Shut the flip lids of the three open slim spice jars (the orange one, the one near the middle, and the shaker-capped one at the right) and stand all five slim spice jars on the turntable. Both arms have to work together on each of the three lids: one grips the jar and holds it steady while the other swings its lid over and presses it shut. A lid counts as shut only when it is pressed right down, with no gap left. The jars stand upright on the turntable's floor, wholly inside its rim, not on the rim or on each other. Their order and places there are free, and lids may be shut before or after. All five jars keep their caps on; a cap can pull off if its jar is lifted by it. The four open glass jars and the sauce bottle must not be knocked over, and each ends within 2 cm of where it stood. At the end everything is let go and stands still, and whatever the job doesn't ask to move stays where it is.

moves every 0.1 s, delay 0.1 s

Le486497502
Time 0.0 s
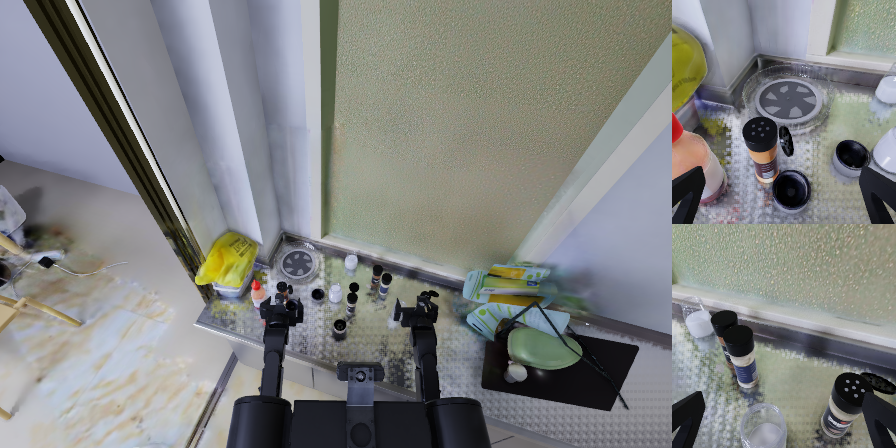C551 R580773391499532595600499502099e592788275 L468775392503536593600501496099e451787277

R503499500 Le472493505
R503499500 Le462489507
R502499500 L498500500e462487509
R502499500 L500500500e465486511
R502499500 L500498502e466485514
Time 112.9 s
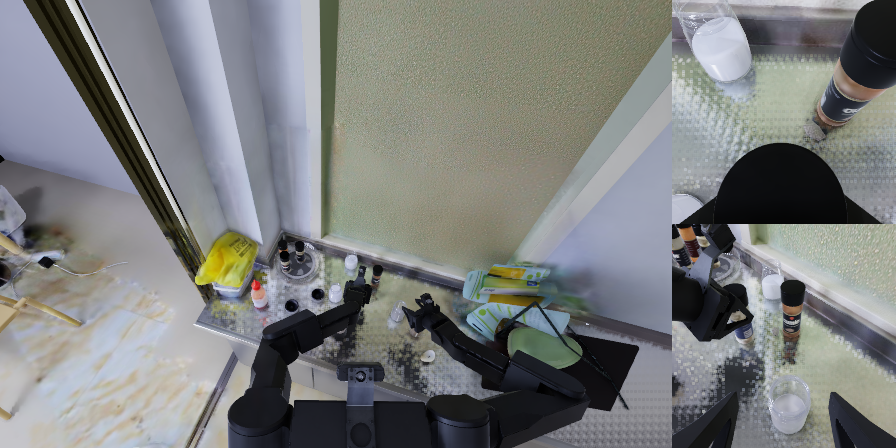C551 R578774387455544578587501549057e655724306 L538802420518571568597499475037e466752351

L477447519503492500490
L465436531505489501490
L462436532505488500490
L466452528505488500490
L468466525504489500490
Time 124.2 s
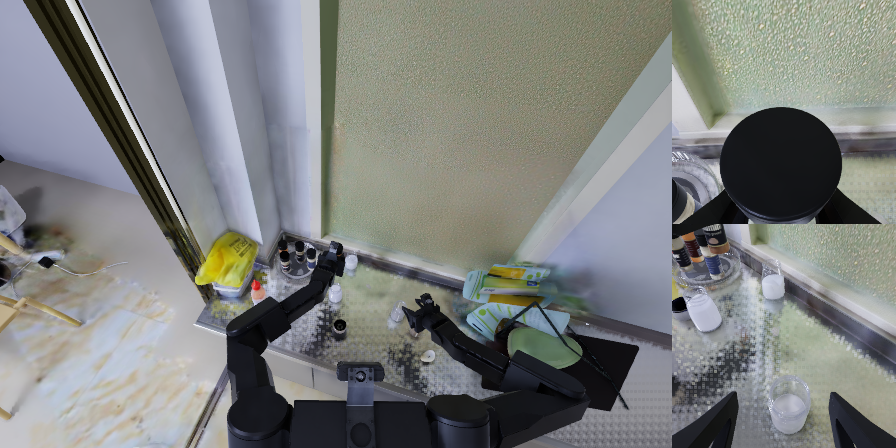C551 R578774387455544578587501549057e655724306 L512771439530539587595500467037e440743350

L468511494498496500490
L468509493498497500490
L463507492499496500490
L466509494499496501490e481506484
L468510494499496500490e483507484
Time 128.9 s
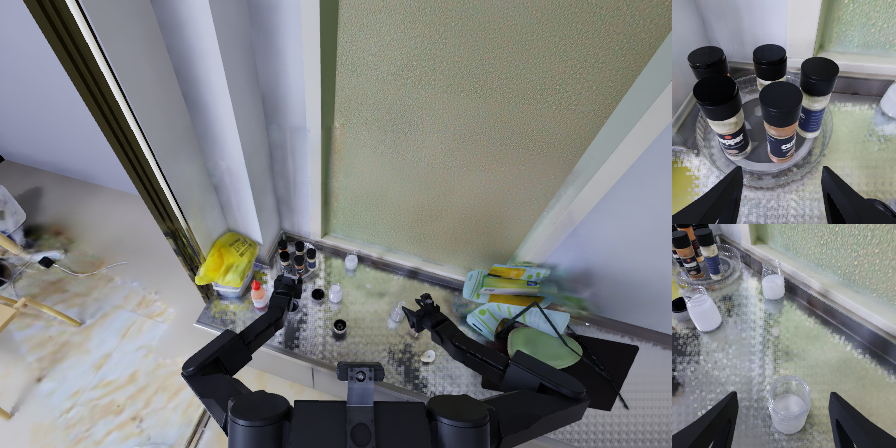C551 R578774387455544578587501549057e655724306 L473786423517541590598499482050e415750326

hold
hold
hold
hold
hold
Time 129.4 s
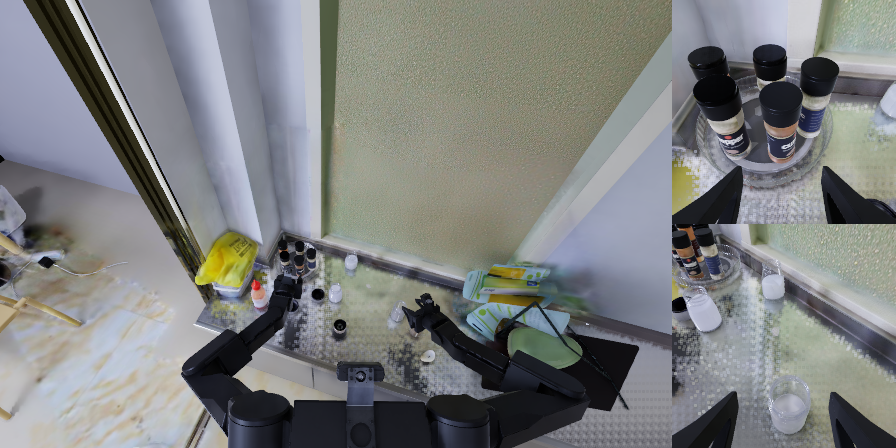C551 R578774387455544578587501549057e655724306 L473786423517541590598499482050e415750326

hold
hold
hold
hold
hold
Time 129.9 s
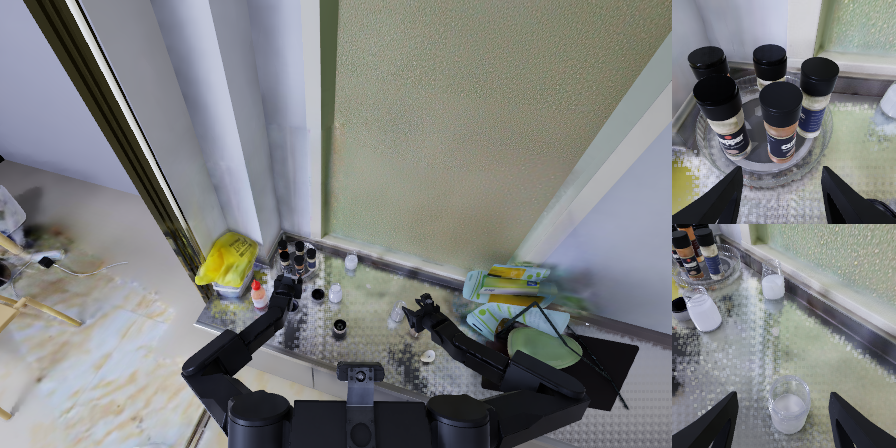C551 R578774387455544578587501549057e655724306 L473786423517541590598499482050e415750326

done
